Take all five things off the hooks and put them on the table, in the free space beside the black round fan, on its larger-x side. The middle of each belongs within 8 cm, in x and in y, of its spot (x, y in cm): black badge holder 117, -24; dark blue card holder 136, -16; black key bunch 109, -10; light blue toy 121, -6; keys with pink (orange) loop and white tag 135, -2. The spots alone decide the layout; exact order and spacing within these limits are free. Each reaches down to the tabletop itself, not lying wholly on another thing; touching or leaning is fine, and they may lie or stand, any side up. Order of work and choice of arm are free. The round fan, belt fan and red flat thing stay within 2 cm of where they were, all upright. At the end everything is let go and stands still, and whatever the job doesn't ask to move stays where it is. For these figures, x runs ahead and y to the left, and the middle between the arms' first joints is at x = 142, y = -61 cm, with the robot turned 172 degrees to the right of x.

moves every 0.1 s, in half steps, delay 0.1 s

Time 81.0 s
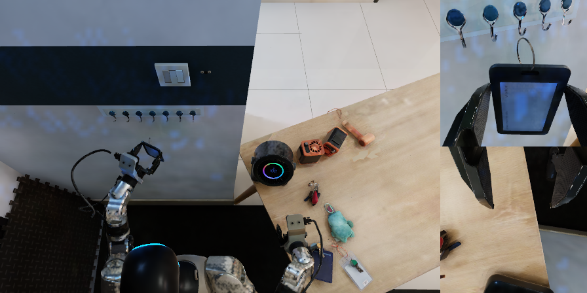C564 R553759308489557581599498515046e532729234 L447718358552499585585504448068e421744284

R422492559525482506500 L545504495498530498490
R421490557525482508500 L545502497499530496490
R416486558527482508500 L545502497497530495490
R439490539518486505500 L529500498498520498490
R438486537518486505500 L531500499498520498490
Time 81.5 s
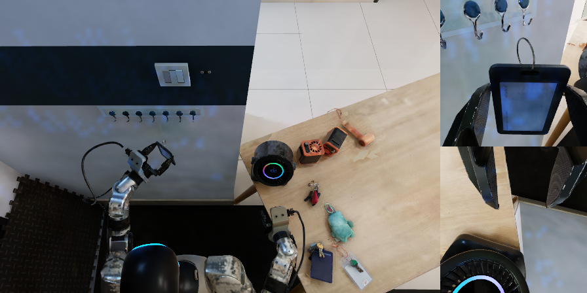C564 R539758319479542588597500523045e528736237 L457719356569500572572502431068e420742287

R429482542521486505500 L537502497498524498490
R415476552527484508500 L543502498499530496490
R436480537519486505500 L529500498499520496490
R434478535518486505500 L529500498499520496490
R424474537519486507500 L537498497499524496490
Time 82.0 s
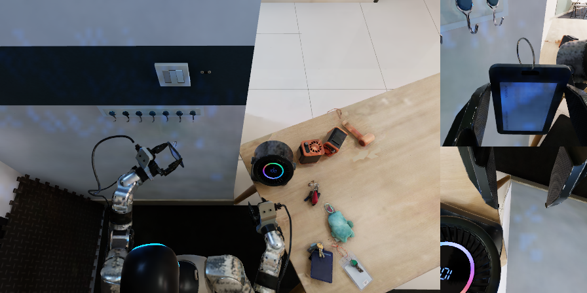C564 R529756325473531591596501528045e525741241 L465720356580501560560501420068e421740289

R409468543525484510500 L545498499497530495490
R431474530519486507500 L528498500499520496490
R431472528519486507500 L510496500499510496490
R421466531521486507500 L498494500
R406460536525484510500 L498492500
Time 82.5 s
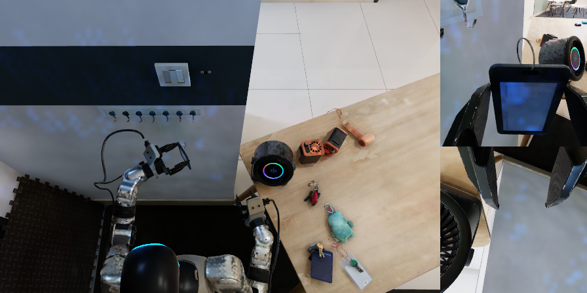C564 R517753332467518593594503533045e521745245 L471721355587502548549499413068e423737292

R428466524519486505500 L498492502
R428462520519486507500 L496492501
R418458522521486509500 L496492501
R401448526527484512500 L498492502
R425458517519488507500 L498494502
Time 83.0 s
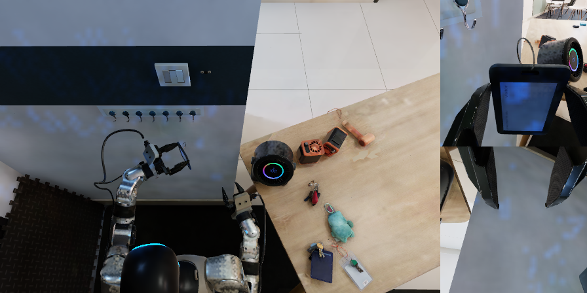C564 R504747338461504592592504539045e517748249 L471721355588500548548498412068e423737292

R425458513519488505500
R417452512521486507500
R405444514525484510500
R426454509519486507500
R433460504517488507500
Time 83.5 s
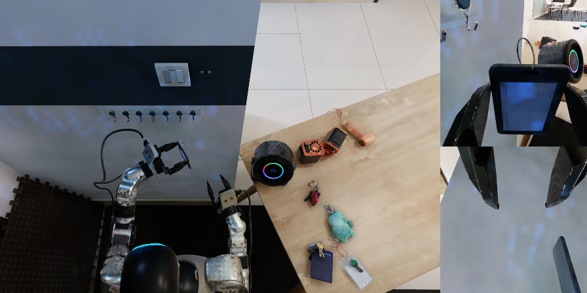C564 R492742341458493590590503543045e512750253 L470720355588500548548498412068e423737292

R437460501515488506500
R437460501515488506500
R443462500516488504500
R450464499514488504500
R452466497514490504500
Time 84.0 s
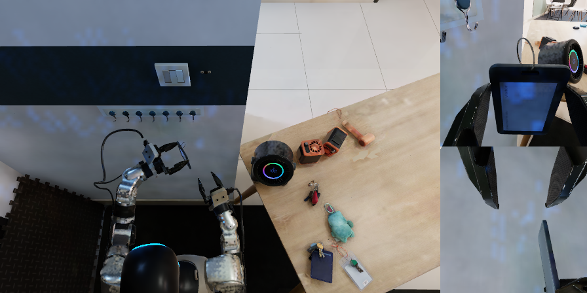C564 R485739342456488589590502545045e510751255 L470720355588500548548499412068e423737292

R460468496512490504500e496502514 Le500500500
R462468496512490504500
R460468498511490506500
R458466498511490506500
R458468496511490506500
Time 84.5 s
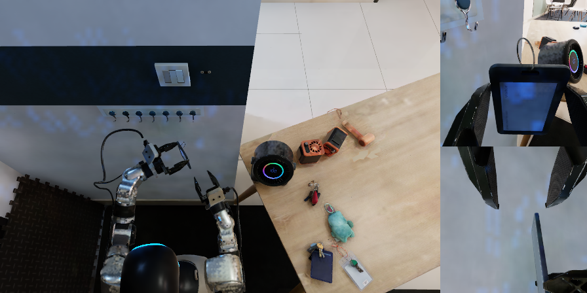C564 R482737343455485588589501546045e509751256 L470720355588500548548499412068e423737292

R462470494510490503500
R468472495510492503500
R472472496508492503500
R473472494508492503500
R473472494508490503500
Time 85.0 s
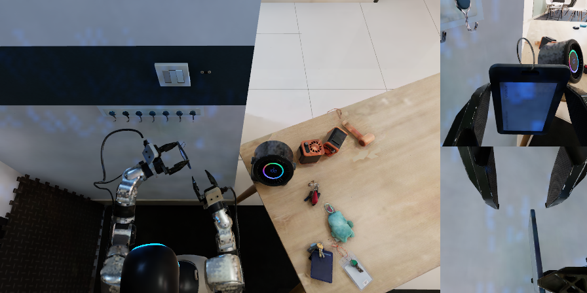C564 R481737343455485588589501546045e508752257 L470720355588500548548498412068e423737292

R473470494510490503500
R479480495508492503500
R486488496
R494492499
R498496500
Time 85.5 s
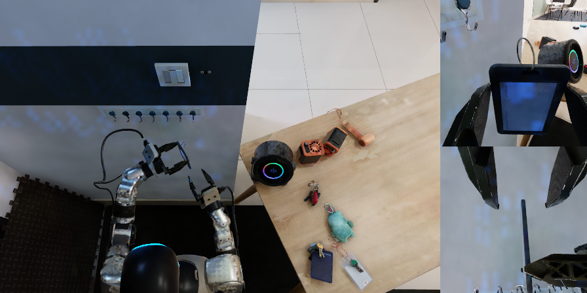C564 R478734342452481586587501549045e508752258 L470720355588500548548498412068e423737292

hold
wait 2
R487496516501500496500
R475492531503500492500
R472498538501502490500
R482508528499502492500
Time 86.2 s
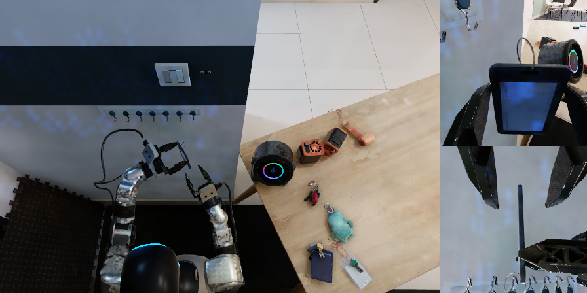C564 R475731346451479584587497550045e507752262 L470720355588500548548498412068e423737292

R487508522
R489506523
R489502523
R493504519
R493504517
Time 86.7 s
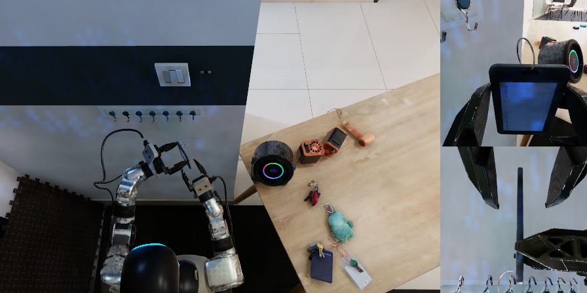C564 R472731350450480584586495550045e506752268 L470720355588500548548498412068e423737292

R494504513
R494504515
R494504515
R496504514
R501504508498502500460
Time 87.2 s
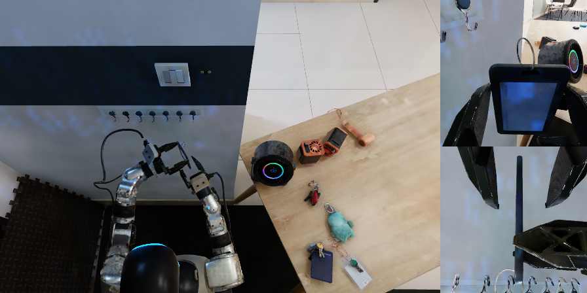C564 R470730353450480584586495550045e505752270 L470720355588500548548498412068e423737292

R501504504498502500460
R501502504498502500469
R500502502498502500489
R498502502498500498495
R500502502498500498495
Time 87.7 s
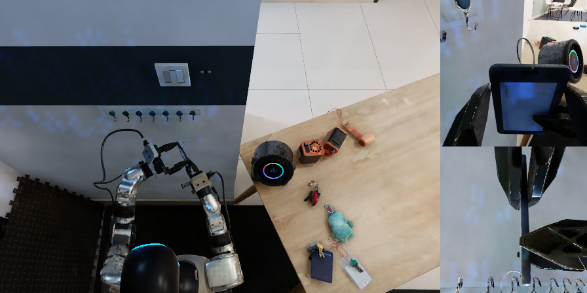C564 R471731353451480585587496549006e505752271 L470720355588500548548498412068e423737292

R500502502500500498495
hold
hold
hold
hold
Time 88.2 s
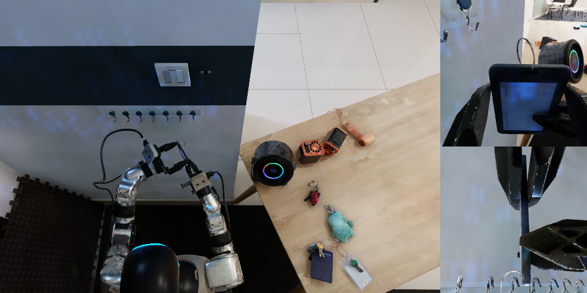C564 R471731353451481585587496549006e505752271 L470720356587500549549498413068e423737292

L502500500500500500514
L502500500500500500513
L502500500500500500511
R500496498
R500496498
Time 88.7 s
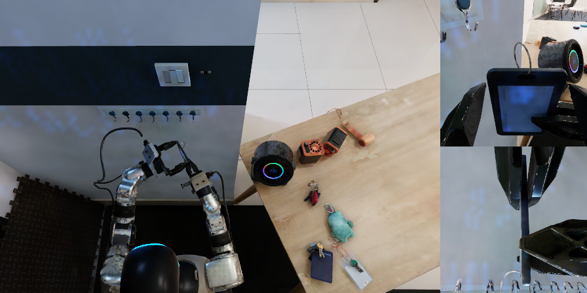C564 R471731354451482585587495549006e505752271 L471720356588500548548499412079e423737292

R500496498
hold
L478500487
L455500475
R526510488499502492495 L446500470
R554520478499504482495 L454496471
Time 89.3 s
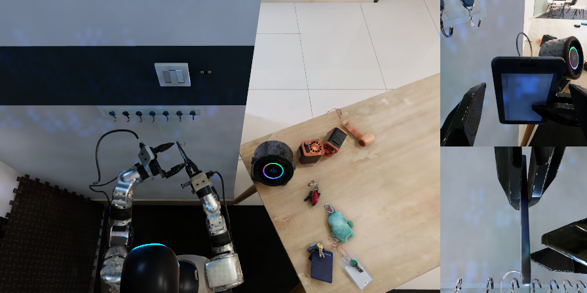C564 R471731353451481585587495549006e506752270 L465721353587501549549500413079e420738290

R571526472499506478495 L459498474
R549514483500504486495 L472498482
R549510481500506486495 L485500492
R560514477498508484495 L492500497
R577524469497512479495 L494504499
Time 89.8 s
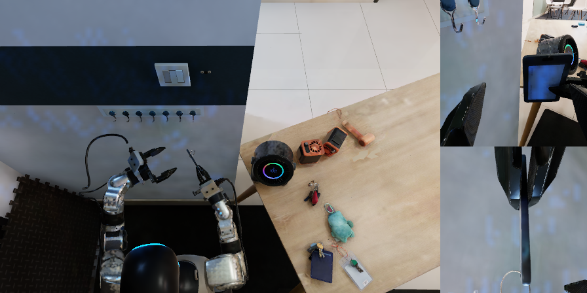C564 R484736347452490587587482546006e513751263 L460720349588500548548500412079e416739287

R553514482498508488495 L494504499
R554510480498510486495 L494504499
R563514473497512481495 L496502499
R578522465493516477495
R554510478496510485495
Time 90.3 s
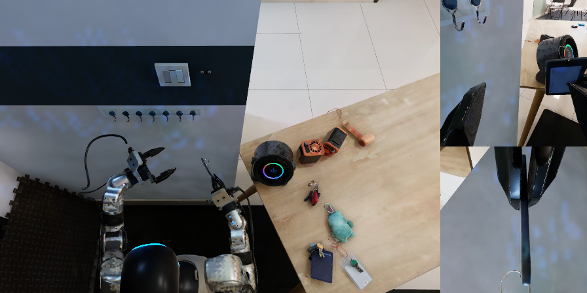C564 R497741341457500590587472541006e519749254 L460720349587500548548499413079e416740287

R556508478496512483495
R565512471493514479495
R574516465491516476495
R576512463492516474495
R579510459490518472495
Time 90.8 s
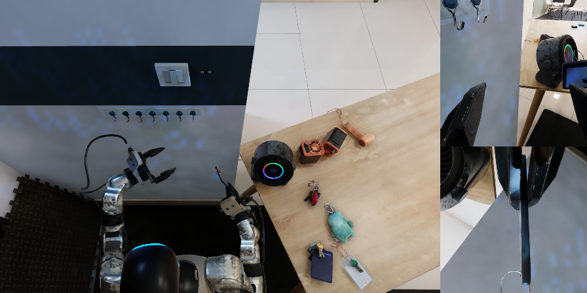C564 R509744334465510593585462536006e523744245 L460720349587500548548498413079e416740287

R572508464492516474495
R572506464490516472495
R577508461489518468495
R566506465490516472495
R568504464488516472495
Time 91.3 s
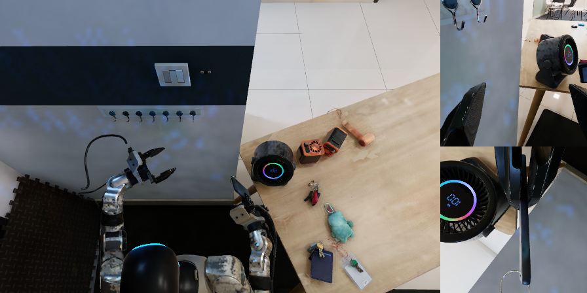C564 R522746325478523595580449531006e525738236 L460720349587500548548498413079e416740287

R573504458485516467495
R562502465488514474495
R566502465486516472495
R575502461483518467495
R586506452475520462495
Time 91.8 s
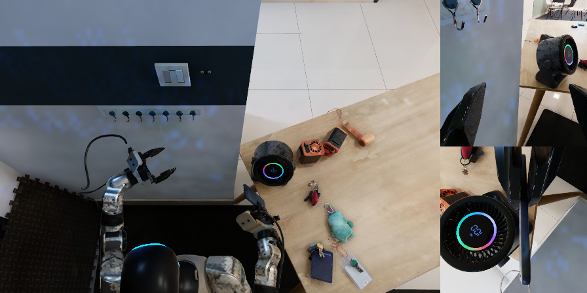C564 R534747318492535593572438530006e526732230 L460720349587500549548498413079e416740287

R590504453475522462495
R591504457473524462495
R595506460473524464495
R596514468471526465495
R599524470470530469495
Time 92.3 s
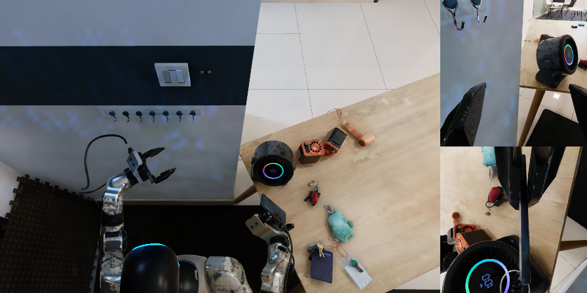C564 R549749311512551585560428535006e529726228 L460720349587500548548498413079e416740287

R600540483466534473495
R592552494465534477495
R568536492474526482495
R563540495475524480495
R564544508471524477495
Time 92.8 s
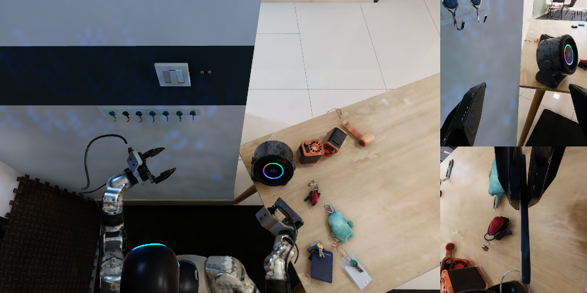C564 R561758311532564570556428541006e536726236 L460720349587500548548498413079e416740287

R556558506477520480495
R543572486486518488495
R531562480493512493495
R526542488497506491495
R526522492499504492495
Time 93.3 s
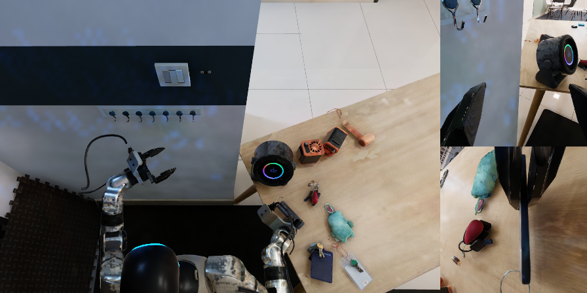C564 R564772312539569561555430545006e538730242 L460720349587500548548498413079e416740287

R526512492499506492495
R524504489499506494519
R522502487497506495519
R522496489499506494514
R524494489499506494500
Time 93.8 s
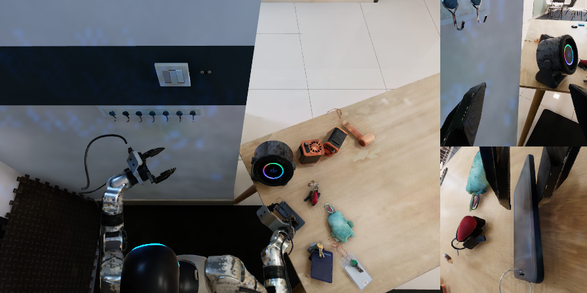C564 R564774313539569561554429545023e537731243 L460720349587500548548498413079e416740287

R526492490499506494500
R526492492499506494500
R521492493499506494500
R505480482
R492466473
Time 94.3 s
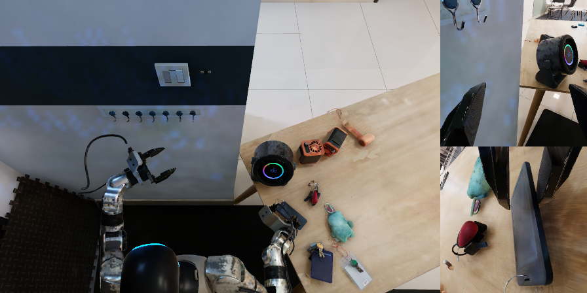C564 R567773311543568559554428544023e537730241 L460720349587500548548498413079e416740287

R480454473
R481456481
R484462485
R488470488
R489476490
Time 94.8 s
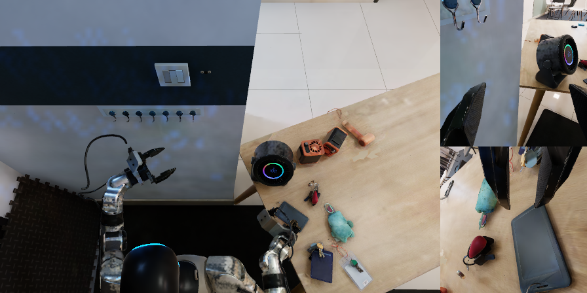C564 R564765306543568559553428544023e537726236 L460720349587500548548498413079e416740287

R491480491
R491484491
R491486491
R493486491
R493486491
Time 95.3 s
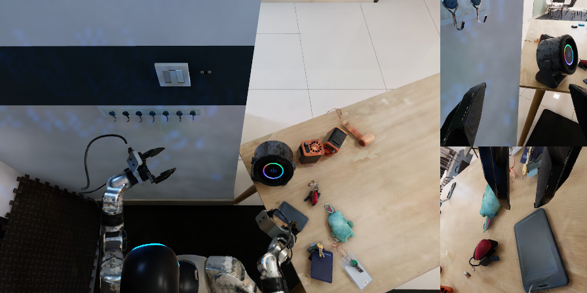C564 R562761304543568560553428544023e536724234 L460720349587500548548498413079e416740287

R497490493
R496496497
hold
hold
hold
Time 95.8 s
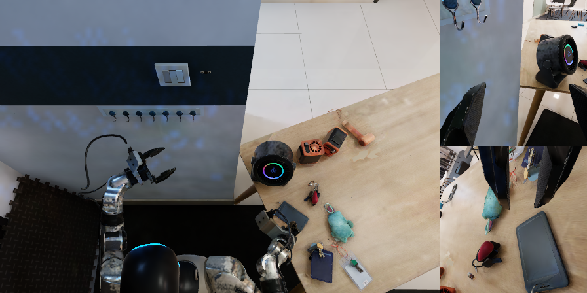C564 R562760304543568560553427543023e536724234 L460720349587500548548498413079e416740287

hold
hold
hold
hold
hold
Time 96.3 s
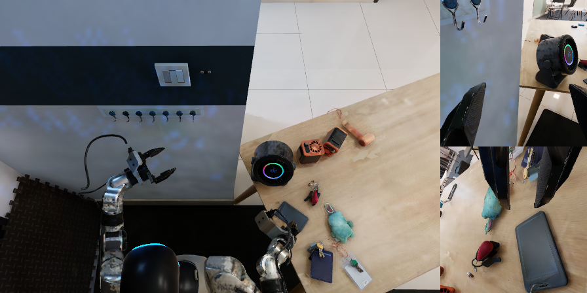C564 R561760304543568560553428544023e536724234 L460720349587500548548498413079e416740287

hold
hold
hold
hold
hold
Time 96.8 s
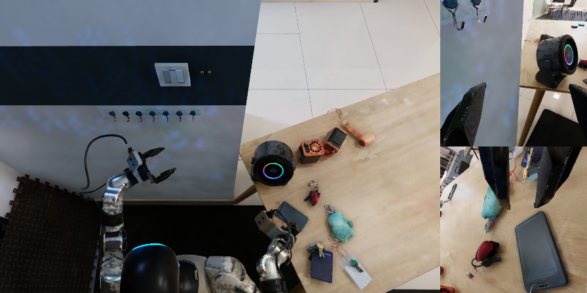C564 R561760304543568560553428544023e536724234 L460720349587500548548498413079e416740287

hold
hold
hold
hold
hold
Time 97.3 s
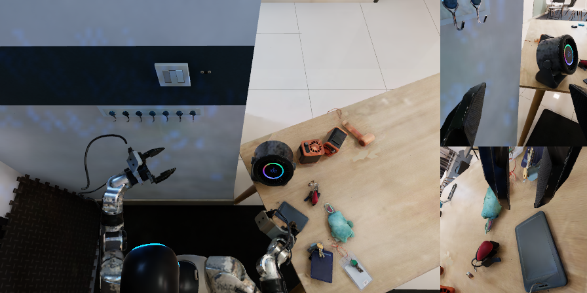C564 R561760304543568560553428544023e536724234 L460720349587500548548498413079e416740287

done
